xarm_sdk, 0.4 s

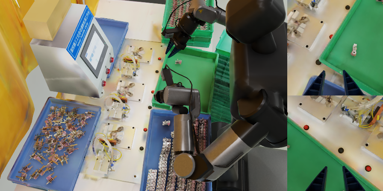R 329 -334 123, 43 31 -85, 58 -82 -1, 25. L 316 -62 128, 29 -57 -77, -89 -45 0, 28. Camera 271 727 1192, 11 -58 -80, -98 -18 0
right.set_servo_cartesian([329.5, -333.9, 122.8, -179.4, -31.8, 35.1])
right.set_gripper_position(208)
left.set_servo_cartesian([315.6, -61.6, 128.5, -179.9, -40.0, -63.4])
left.set_gripper_position(238)

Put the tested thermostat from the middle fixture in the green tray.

right.set_servo_cartesian([338.8, -329.3, 130.8, -180.2, -31.9, 37.0])
right.set_gripper_position(201)
left.set_servo_cartesian([316.8, -54.7, 132.4, -180.2, -40.2, -62.3])
left.set_gripper_position(247)
